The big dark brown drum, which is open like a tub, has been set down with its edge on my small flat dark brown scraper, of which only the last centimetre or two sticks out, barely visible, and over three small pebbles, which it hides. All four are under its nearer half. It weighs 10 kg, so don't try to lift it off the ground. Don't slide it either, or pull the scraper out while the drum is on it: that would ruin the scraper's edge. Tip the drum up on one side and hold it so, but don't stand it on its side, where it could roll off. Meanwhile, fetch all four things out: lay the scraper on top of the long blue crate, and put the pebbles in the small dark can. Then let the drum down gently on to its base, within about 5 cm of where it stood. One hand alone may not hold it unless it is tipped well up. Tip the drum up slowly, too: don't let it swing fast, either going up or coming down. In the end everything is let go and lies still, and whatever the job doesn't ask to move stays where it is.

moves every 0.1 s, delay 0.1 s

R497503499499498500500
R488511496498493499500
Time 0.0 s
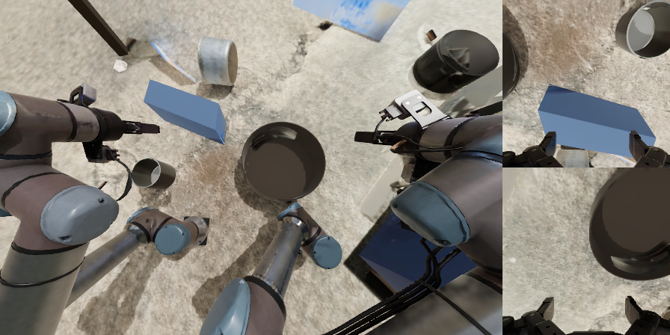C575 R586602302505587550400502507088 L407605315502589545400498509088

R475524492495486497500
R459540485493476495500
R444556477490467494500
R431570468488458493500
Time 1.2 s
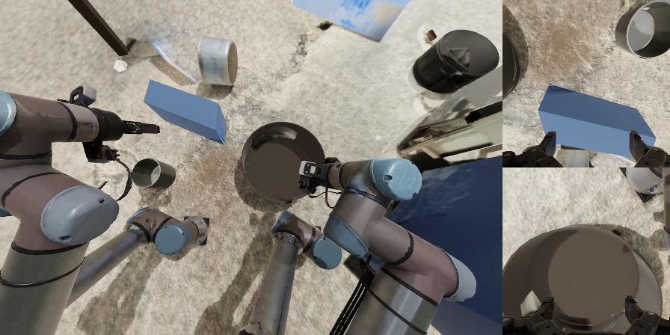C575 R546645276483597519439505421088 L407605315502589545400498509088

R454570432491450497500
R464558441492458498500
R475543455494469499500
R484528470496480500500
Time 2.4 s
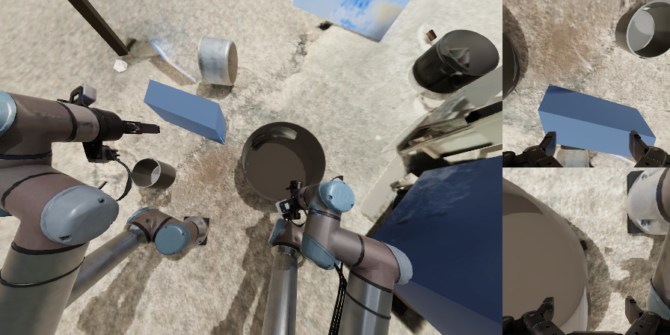C575 R533665256480598500484497401088 L408606315502589545400498509088

L515509503498497496500
L525515504496496493500
L536521506494494490500
L547527506493492488500
L557533505491490486500
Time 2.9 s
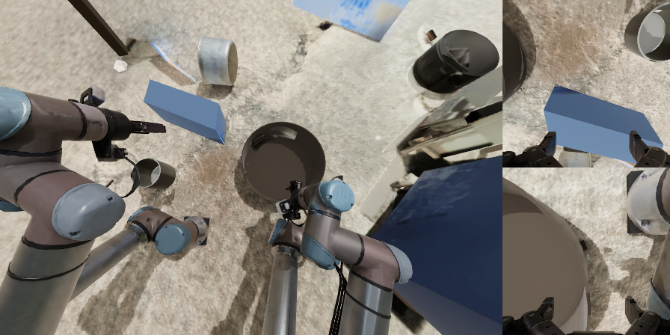C575 R533665256480598500484497401088 L414609316506590542400505505088

L565538502488488484500
L573543498486486483500
L579547494484484483500
L584550488481482483500
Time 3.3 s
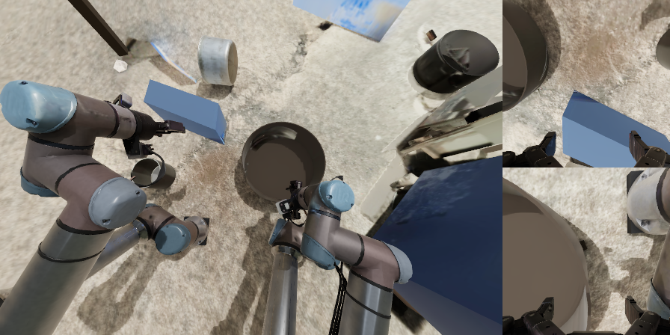C575 R533665256480598500484497401088 L427617317513592536401516495088

L586553482479481484500
L588555475477480485500
L587556469476479487500
L586556462475478489500
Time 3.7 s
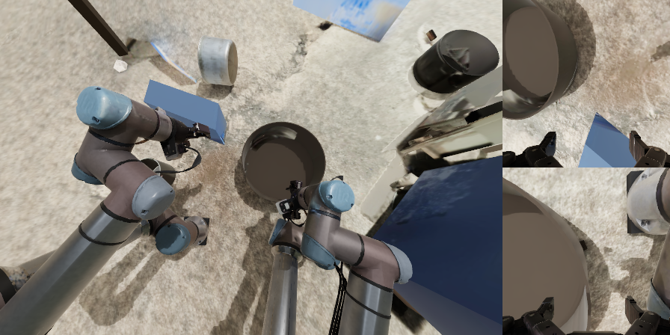C575 R533665256480598500484497401088 L448629313522595523407527477088

L582555457474478491500
L578554452473478493500
L573552448473478496500
L567549445474479498500
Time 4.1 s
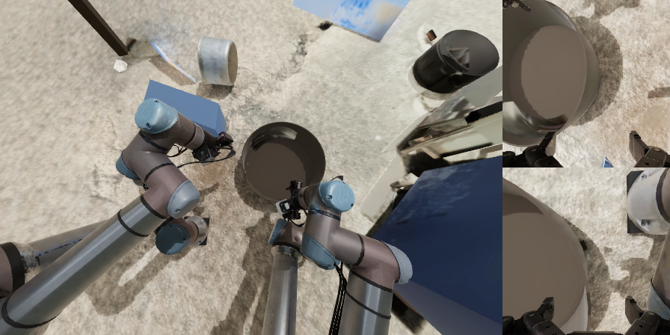C575 R533665256480598500484497401088 L468642304527596507415527455088

L560546443475479500500
L553543443476480502500
L546539445478482503500
L539535449480484504500
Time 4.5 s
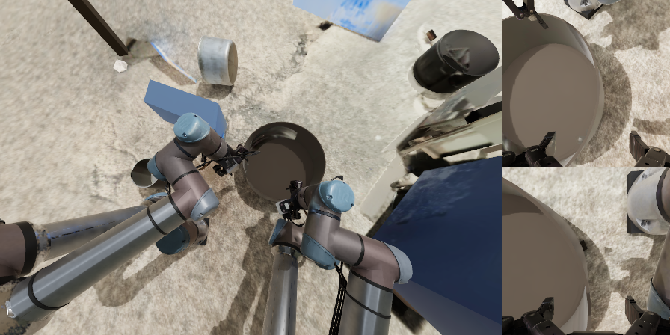C575 R533665256480598500484497401088 L483654291528595491425517436088

L532530454482486505500
L525525460485488505500
L519520467488490504500
L513515476491493503500
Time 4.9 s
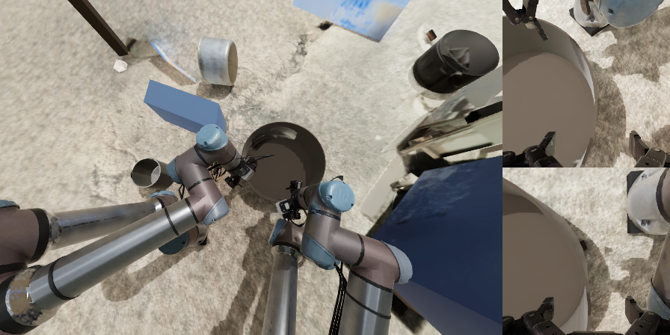C575 R533665256480598500484497401088 L492662278527594479434502425088

L509510484494495502500
L505506491497497501500
L503503495
L501502498
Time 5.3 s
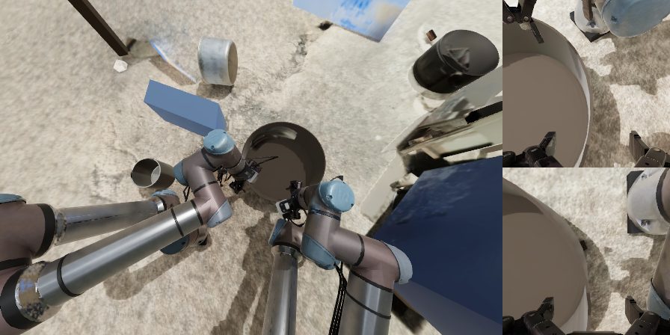C575 R533665256480598500484497401088 L494664275526594476437498422088

L501501499
hold
hold
hold
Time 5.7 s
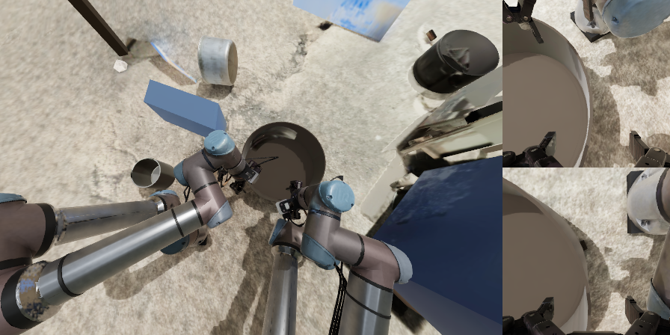C575 R533665256480598500484497401088 L494664274526594476437497422088

R500505501500500500480 L502505499500500500481
R501511502500500500480 L505511499500500500481
R501516503500500500480 L507515498500500500481
R501518503 L507515498
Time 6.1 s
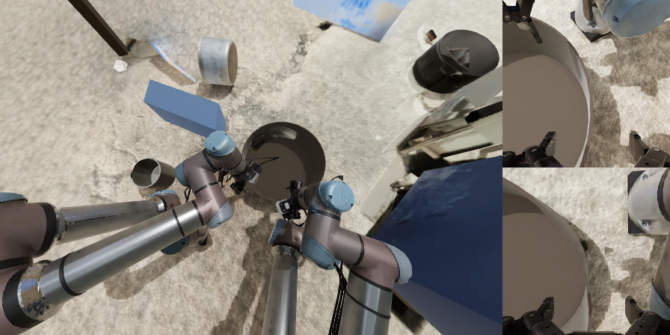C575 R533666257480598501484497401077 L495666274526593476438497422073

R500518502500499500461 L507516498500500500466
R499518502500499500471 L506516498500500500470
R499517501500499499471 L505515497500500500470
R499517501500500499471 L505515497500500500471
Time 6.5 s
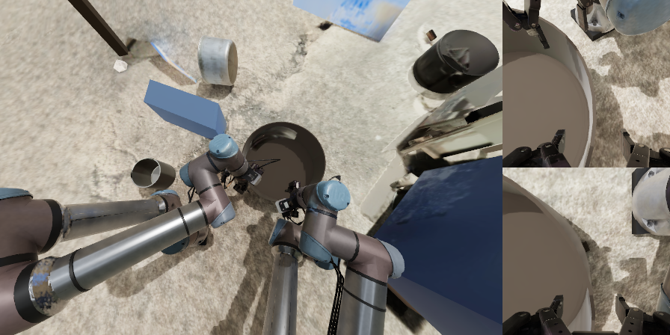C575 R533670257480598501485498401062 L496669274526593476438497422061

R499516501499500499481 L505513497500500500485
R499515501 L504512498
R499513500 L504511498
R499512500 L504510499
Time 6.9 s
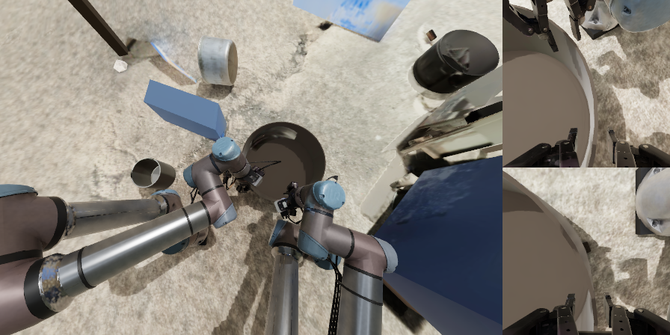C575 R533673258481598501485498401039 L497672273526593476438497422039

R499509500 L503508499
R499508500500500500488 L502507499500500500487
R499508500500500500488 L502506499500500500487
R499508499500500500488 L501506499500500500487
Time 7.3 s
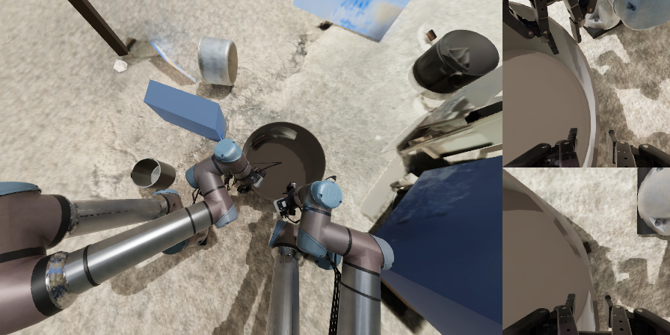C575 R532675258481598500485498401038 L498675272526593476438497422039

R499508499 L501506499
R499508499 L501506499
R499507499 L501505499
R499507499 L501505499
